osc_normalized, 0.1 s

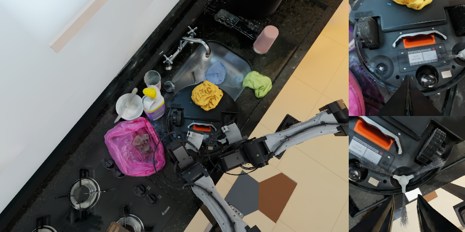R 190 -35 264, 28 -17 -95, -44 -90 3, 39. L 314 60 253, 23 -55 -80, -92 -40 1, 0. Camera 297 198 1135, 16 -21 -96, -79 -61 0

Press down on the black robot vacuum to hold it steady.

[0.000, 0.000, 0.000, 0.000, 0.000, 0.000, 0.19, 0.000, 0.000, 0.000, 0.000, 0.000, 0.000, 1.00]
